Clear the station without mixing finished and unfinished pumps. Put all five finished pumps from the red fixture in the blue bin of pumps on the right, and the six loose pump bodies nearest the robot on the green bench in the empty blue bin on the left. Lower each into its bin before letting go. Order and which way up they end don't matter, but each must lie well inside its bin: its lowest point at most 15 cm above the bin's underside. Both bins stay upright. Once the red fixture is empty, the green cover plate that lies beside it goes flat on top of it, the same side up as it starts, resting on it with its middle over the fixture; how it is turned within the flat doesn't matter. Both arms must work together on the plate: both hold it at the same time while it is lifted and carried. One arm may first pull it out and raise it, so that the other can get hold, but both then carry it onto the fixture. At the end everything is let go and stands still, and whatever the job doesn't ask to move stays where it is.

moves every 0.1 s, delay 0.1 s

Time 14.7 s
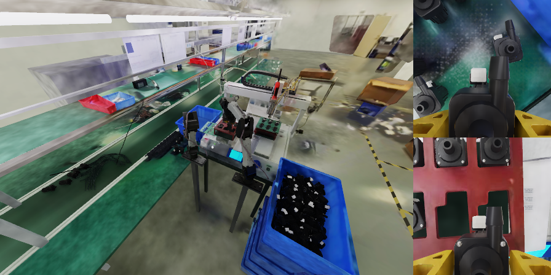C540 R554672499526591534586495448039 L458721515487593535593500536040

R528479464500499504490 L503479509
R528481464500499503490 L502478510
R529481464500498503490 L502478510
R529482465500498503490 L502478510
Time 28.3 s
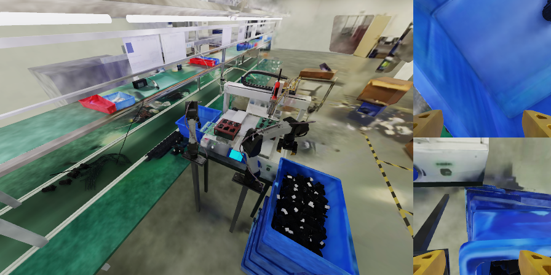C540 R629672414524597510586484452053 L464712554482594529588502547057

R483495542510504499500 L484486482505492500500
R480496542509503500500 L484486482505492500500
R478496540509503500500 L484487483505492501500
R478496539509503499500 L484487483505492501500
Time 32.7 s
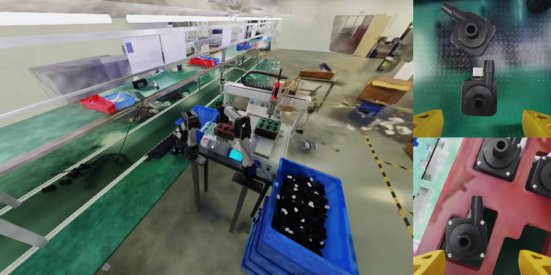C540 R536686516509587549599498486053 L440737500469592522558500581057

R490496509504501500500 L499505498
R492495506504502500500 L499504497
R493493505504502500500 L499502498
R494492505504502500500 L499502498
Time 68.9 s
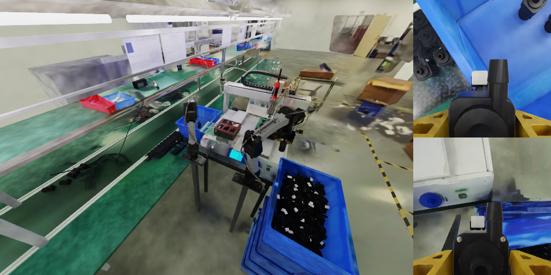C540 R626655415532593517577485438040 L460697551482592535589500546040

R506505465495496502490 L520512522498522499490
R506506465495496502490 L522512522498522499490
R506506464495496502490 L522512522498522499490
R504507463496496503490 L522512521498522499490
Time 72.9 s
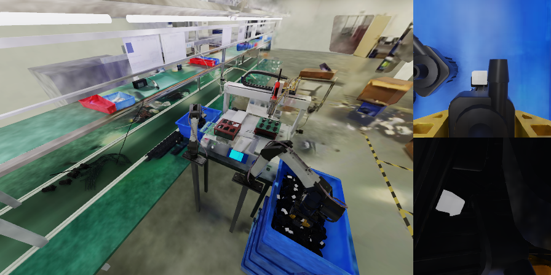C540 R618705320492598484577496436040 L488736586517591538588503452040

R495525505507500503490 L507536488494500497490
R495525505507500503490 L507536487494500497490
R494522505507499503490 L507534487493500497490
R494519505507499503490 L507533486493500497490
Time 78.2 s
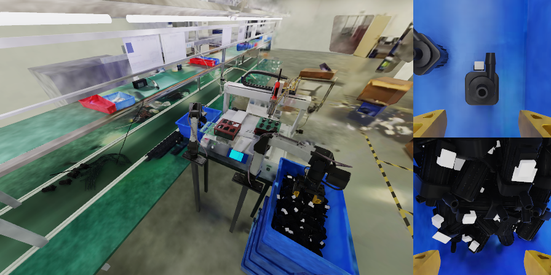C540 R623674337504598480584486447061 L489727580520593532588498453051

R516489543500498489488 L489473484
R517491542502499489494 L489473484
R516493542504501489500 L490473484
R516494543506502490500 L489473483501500500500
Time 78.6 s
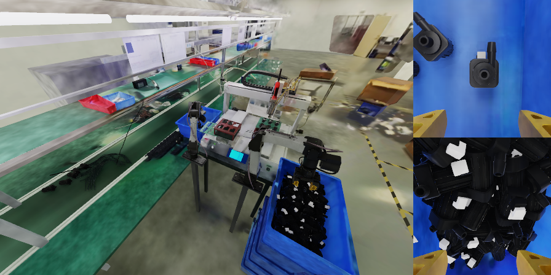C540 R627672351514597480586478453050 L487721577519593532588498453051

R516495543507502491500 L489474482
R513496544508503492500 L488476481501498499507
R510497546508504493500 L488477480501496499507
R508496546509504493500 L488479479500495499500
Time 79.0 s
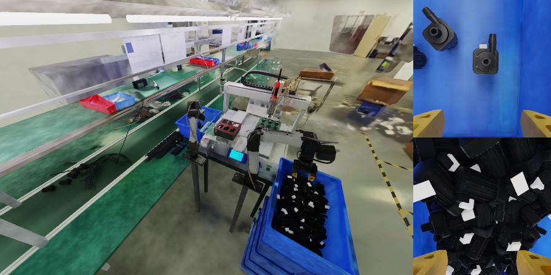C540 R633671366521597487585475454050 L484714573519592533589498455058

R504496546509504494500 L487481478500493498500
R500497546510505496500 L486484477500491498500
R498497547510505496500 L485486477500489498500
R495497546510505497500 L485488478501487497500
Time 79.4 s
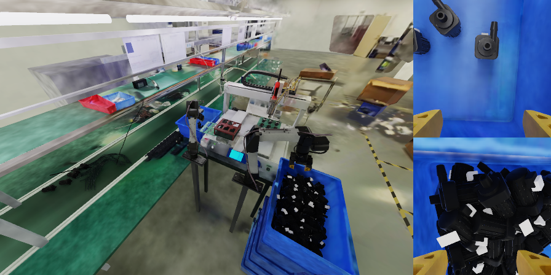C540 R635671381525597495585475453050 L481711567518593533592497460058

R492497546510505498500 L485489480502486498500
R490497545510505499500 L484491479501485498500
R489498545510505500500 L484492479501485498500
R488498545510505500500 L483493479501484498500
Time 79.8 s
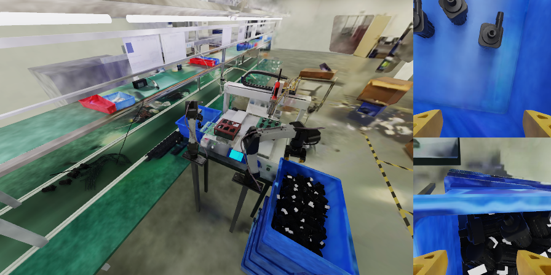C540 R634671396526596502585478452050 L478709562516592536596494471058

R487498544510505501500 L482494479501484499500
R485498543509505501500 L483494479501484499500
R485498543509505501500 L483494479501484499500
R484498542509505500500 L483494478501484499500
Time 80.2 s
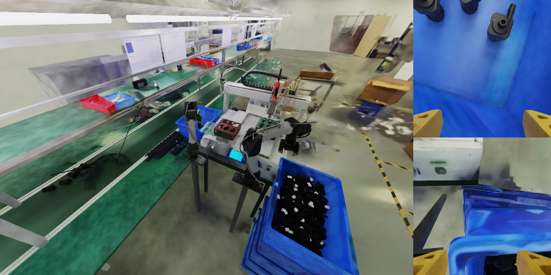C540 R630671411524597510586483452050 L475709557513591539599492485058

R484497542509506500500 L482495478502484499500
R484497541510506499500 L482495478502484499500
R484497540509506499500 L482496478501484499500
R483497539509505500500 L483496479501484499500
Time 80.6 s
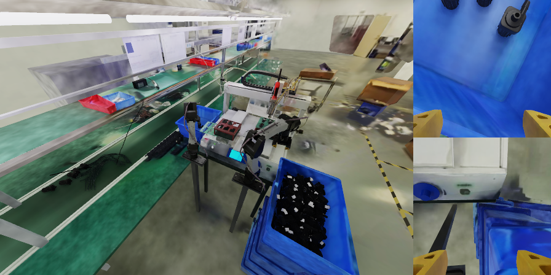C540 R625672426524596517587487452050 L471708551510590542599490498058

R482497538508505499500 L483497479501484499500
R483498538508506499500 L483497478502484499500
R482500537507506500500 L483497478502484499500
R482500536506506500500 L483497477502484500500
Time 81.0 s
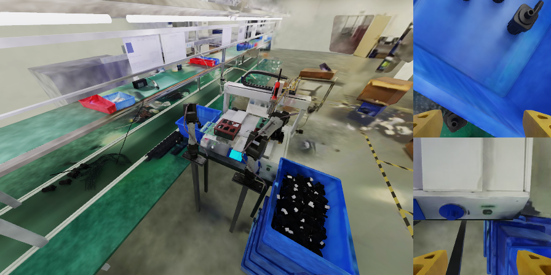C540 R618671440524594526587491452050 L468707546506590544599488511058

R482502536505506500500 L483498478501484500500
R482502536505506499500 L482498477501484500500
R482501535505506499500 L482499477502484500500
R482501534505506499500 L482499477502484500500
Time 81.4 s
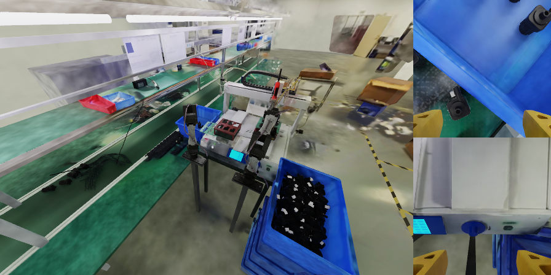C540 R611672452523592530588493453050 L465707542502589546596486523058

R482500535506506498500 L483499477502484500500
R482499536506506497500 L483500478501484500500
R482497535506505497500 L483500477501484500500
R482496535506505497500 L483503477502484500500
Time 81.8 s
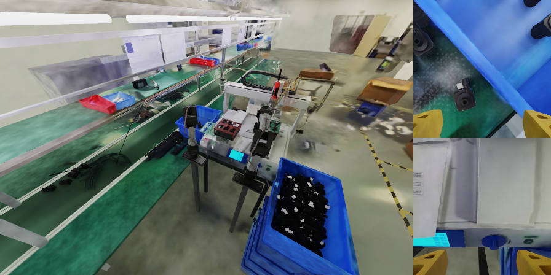C540 R603674463524591534588494453050 L462706537497588547592484535058

R482492537508505497500 L484505477502484500500
R481490539509505496500 L484507477501484500500
R481490539509505496500 L487513481501486500500
R481491539509505497500 L489518484501488501500
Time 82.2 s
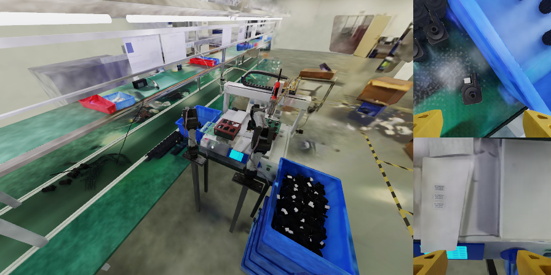C540 R593676476525589538589495454050 L458707531491587549586482548058

R481491539509505497500 L492522485500490501500
R480490539509505497500 L494523486499491501500
R480490540509504497500 L495523489498493501500
R480490540509504497500 L497525490498495501500
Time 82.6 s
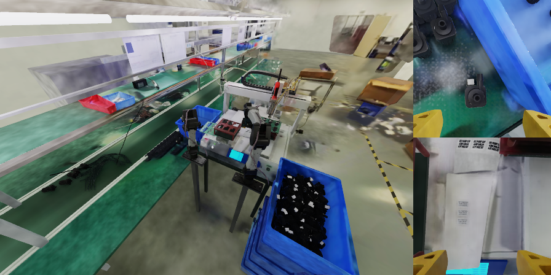C540 R585677488526587542588496454050 L457713530488585551583480553058

R480490540509504497500 L498529491496496501500
R479490540509503497500 L500532490495497501500
R479490540509503497500 L501532490495498501500
R479491540509503497500 L503531490496498501500
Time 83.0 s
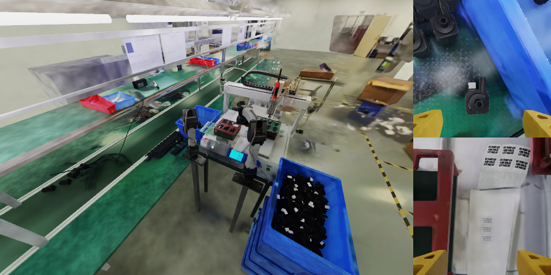C540 R577678500527584547589497454050 L457719531487585551581480555058

R478491541509503497500 L503531490496498501500
R478492540509503497500 L503530490496498501500
R478495540508503497500 L503531490495498501500
R478497539508503497500 L503530489495499501500
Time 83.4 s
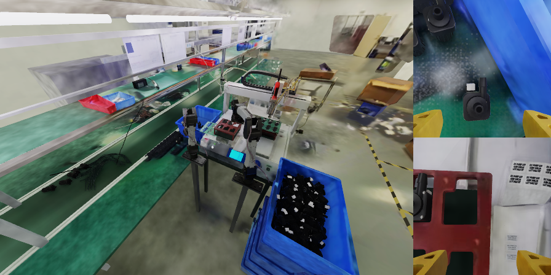C540 R570679511528582550589497455050 L457725532487585551581480555058

R479499536507503497500 L503529489495499501500
R485497526506503498500 L502523488496499501500
R489498521506504499500 L502520489496499501500
R491497519506504499500 L502518489496498501500
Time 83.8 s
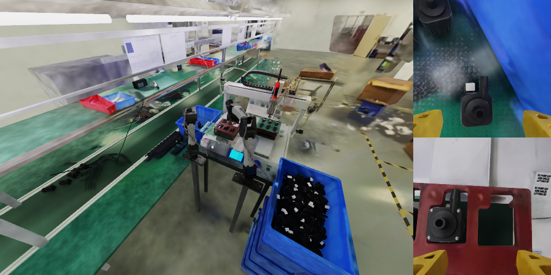C540 R563682521529580553589497455050 L458732532487585551581480555058

R490498519505503499500 L502518489496499501500
R490500517504503499500 L501517488496499502500
R491499514504502499500 L501516488496499502500
R493498512504503499500 L501515488496499502500
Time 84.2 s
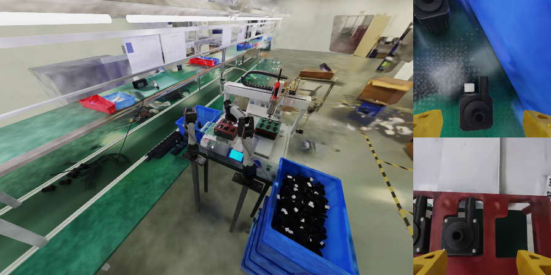C540 R560684526530579554589498454050 L459735533487585551581480555058

R494496511504502498500 L501514488496498501500
R495496511504502498500 L500513488496498501500
R495497510503502498500 L501513488497499501500
R495497510503503499500 L501513489497499502500
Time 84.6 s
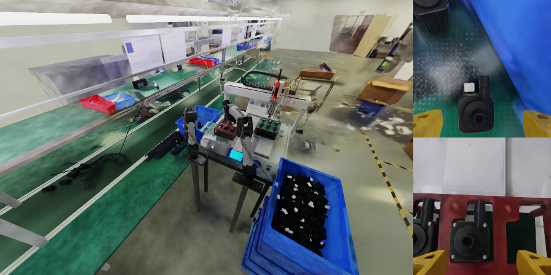C540 R558685528530579554589498454050 L459736533487585551581480555058

R496496507503502499500 L501512488496499501500
R497495505503502499500 L500510487496499501500
R498494504503502499500 L500509488496499501500
R498494504503502499500 L500509488496499501500
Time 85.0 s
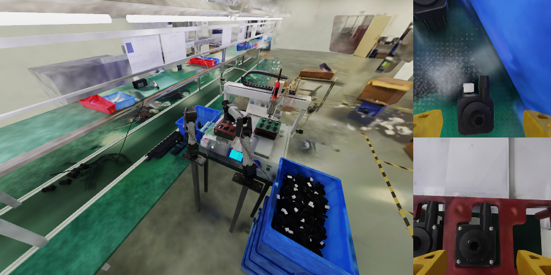C540 R557686529530579554589498454050 L459737533487585551581480555058

R498494504503502499500 L500508488496499501500
R499494504503502499500 L500507490497499501500
R499495503503502499500 L500505493
R500497502 L500503496
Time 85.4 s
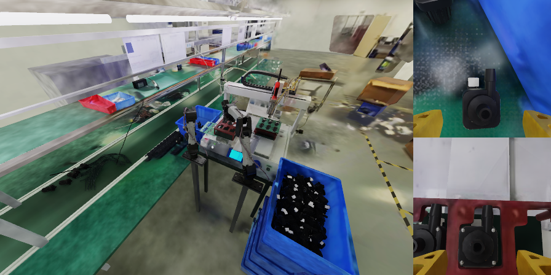C540 R557685529531578555588498453050 L459739530486587548581482556058

R500498501
hold
hold
hold
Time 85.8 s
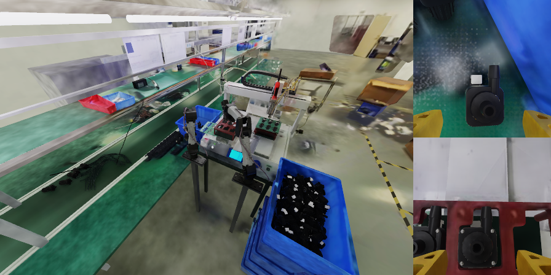C540 R557685529532577555588498452050 L459739530486587548581483556058

R498507505 L502510501
R497513507501499499500 L504519502
R498515506 L504521500
R499519500 L503519498
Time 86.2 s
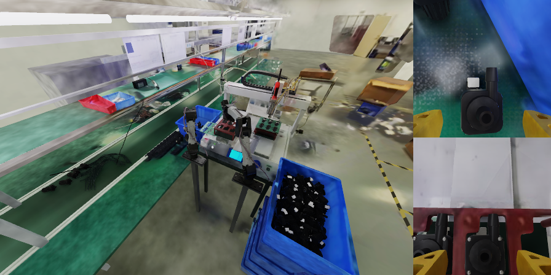C540 R556685533531575559588501452050 L460744530486587548581482556058

R501523496497499498500 L502515501
R502525495496499498500 L502514501
R502522493496499498500 L501512500
R501515494497499499500 L501509500
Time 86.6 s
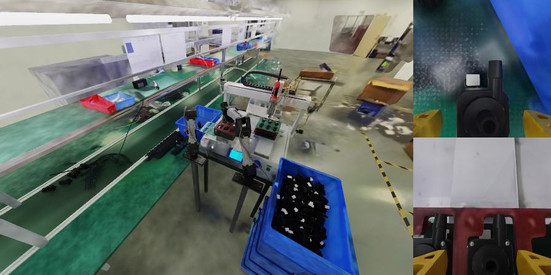C540 R556691533532574559588500452050 L461749530486587548581483556058

R501514493497499499500 L501508501
R501512494497499499500 L501508501
R501514493497499499500 L501509501
R500515492496498500500 L501507501
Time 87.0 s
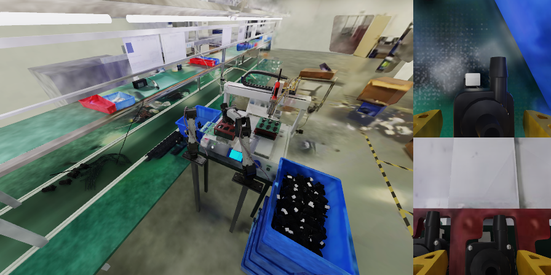C540 R557692534533573559587500451050 L461751531486587548581482556058

R499515491495498500500 L500503501
R498514491495498500500
R499514491495498500500 L499499502
R498514491495498500500 L499499502
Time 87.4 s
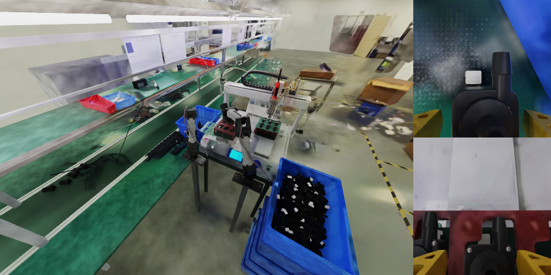C540 R557692534534573560587500451050 L462753530486587547581483556058

R498514491495498500500 L499499502
R498514491495497500500
R498514491495497501500
R497512493495497501500
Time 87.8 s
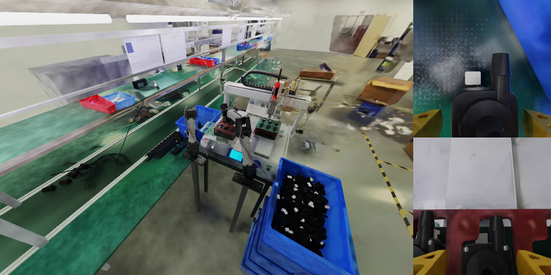C540 R557693533535573559587499450050 L462753530486587547581483556058

R497511493495497501500
R496490491495497501500
R496468489495497501500
R495463497
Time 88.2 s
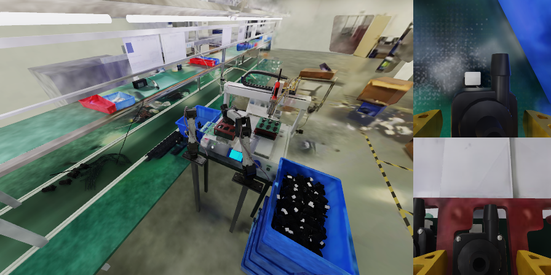C540 R557692529534577553587494452050 L462753530486587547581483556058

R496470506505499502500
R499488503
R500495501
R500495501
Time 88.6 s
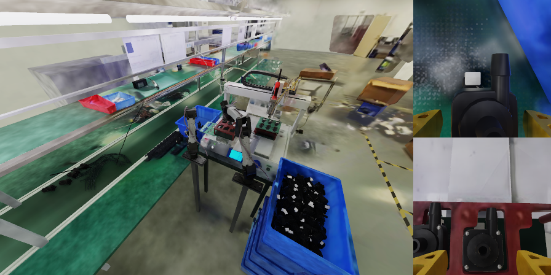C540 R556686530533576556588498452050 L462753530486587547581483556058

R500495501
R500494502
R500495502
R500498501
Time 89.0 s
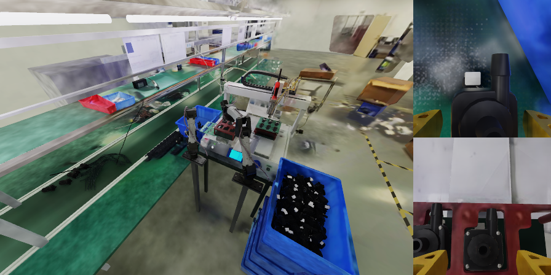C540 R556684531532575557588499452050 L462753530486587548581483556058

hold
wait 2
R502509501
R504515502
R504516501
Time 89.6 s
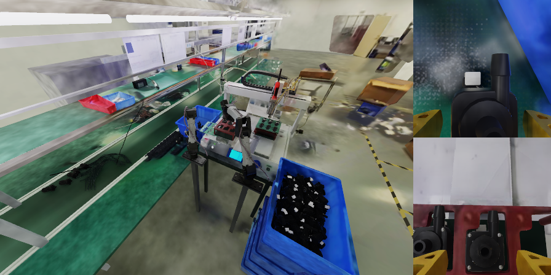C540 R556685532532575558588499453050 L462753530486587547581483556058

R503519498
R503516499
R503516498
R503514497
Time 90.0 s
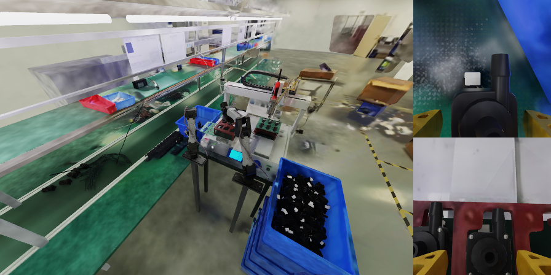C540 R555691532532575557588498453050 L462753531486587548581483556058

R503512497
R503511497
R503509497
R503510496
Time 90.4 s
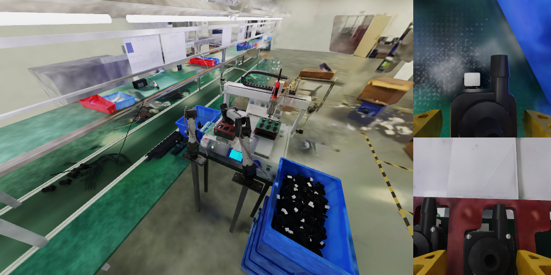C540 R556693532533575558588498453050 L461753531486587548581482556058

R502510496
R502510496
R502510496
R502510496
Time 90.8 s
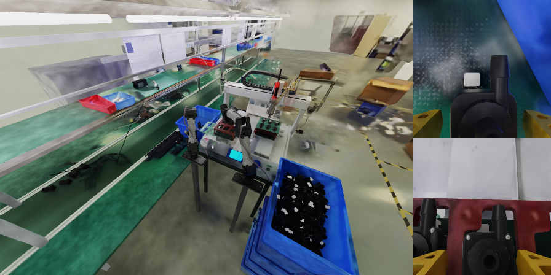C540 R556693532533574558588498453050 L461753531486587548581482556058

R502510496
R502510496
R502510496
R502510496
R500488494
R499467492
R498466497
R499473505505501502500
R501492501
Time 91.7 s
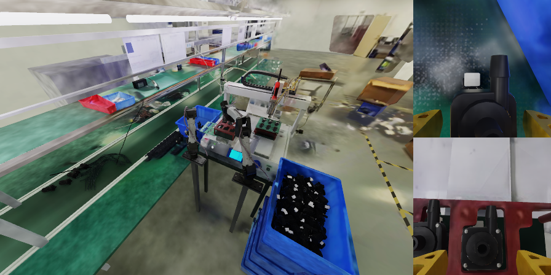C540 R556686530532576556588497453050 L461753531486587548581482556058

hold
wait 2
R502507502
R503513504
R503514503
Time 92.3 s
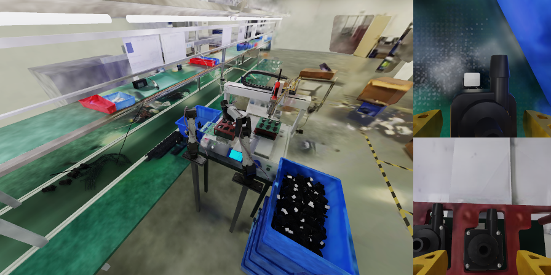C540 R556685531532575558588499453050 L461753531486587548581482556058

R502520499
R502521499
R503521498
R503517498
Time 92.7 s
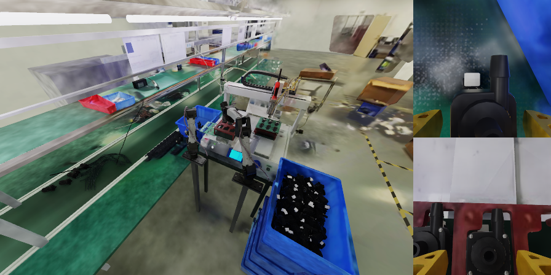C540 R556690532532575558588498453050 L461753531486587548581482556058

R503515498
R503513498
R503512498
R503512497
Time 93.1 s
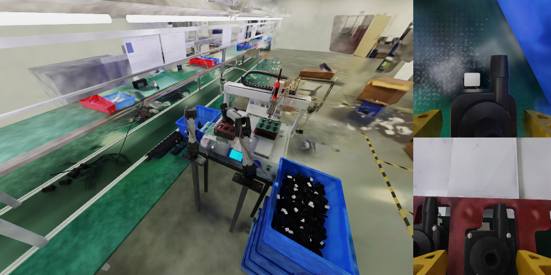C540 R556693532532575558588498453050 L461753531486587548581482556058

R502511497
R502511496
R502510496
R502511496
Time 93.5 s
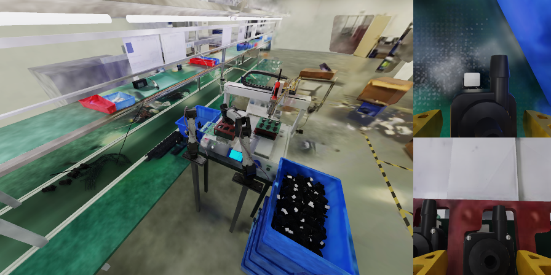C540 R556693532533574558588498453050 L461753531486587548581482556058

R502510496
R502510496
R502510496
R502510496
R501504493
R500499490
R500502490
R500504491
R501506492
R500507494
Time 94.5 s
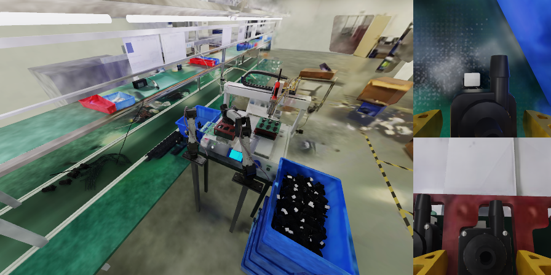C540 R556694531533575557588498452050 L461753531486587548581482556058

R501506494
R501506494
R501506494
R500506494
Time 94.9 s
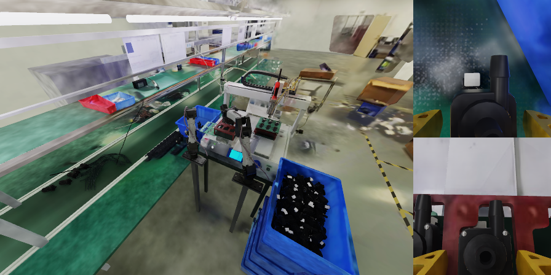C540 R556694531533575558588498452050 L461753531486587548581482556058

R501506494
R501506494
R500506494
R500505494
R500505496
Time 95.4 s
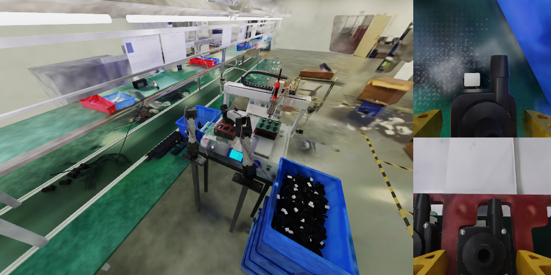C540 R556694531533574558588499452050 L461753531486587548581482556058

R500505497
R500505497
R500504498499499500479 L500500500500501500469
R500504499499499500479 L500500500500501500469
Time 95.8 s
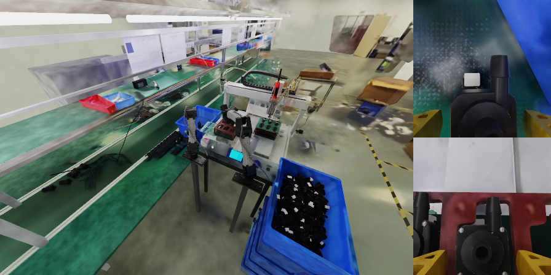C540 R556694530533575558588499452040 L462753531486587548581482556042

R500505499499499500489 L501500500500501500485
R499504500499499500490 L501500500500501500486
R499504500499499500490 L501500500500501500486
R499504500
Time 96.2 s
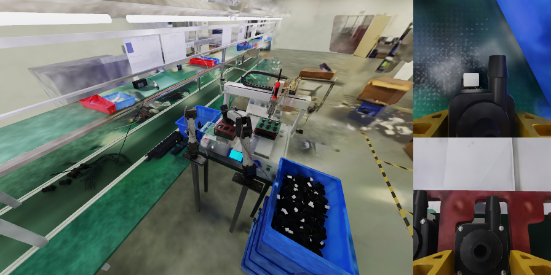C540 R556694530533574558588499452039 L462753531486587548581482556041

R499493502 L499490499
R499482504 L497479498
R498464507 L495460497
R498448509503500500490 L492444502504500501490
R497433507506500501490 L490435505506500501490
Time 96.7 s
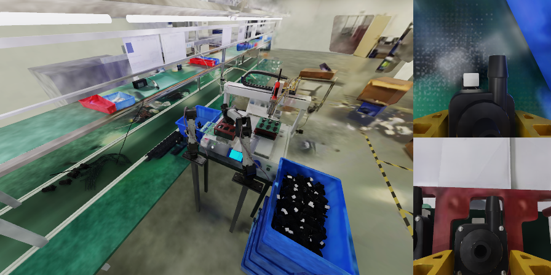C540 R557693529533578553588495453039 L461747527486589543581485557041

R497425505509500501490 L490434507506501501490
R497442505510500501490 L492453509507501501490
R498463507509501500490 L495471511507501501490
R498481507507501500490 L498487506503501500490
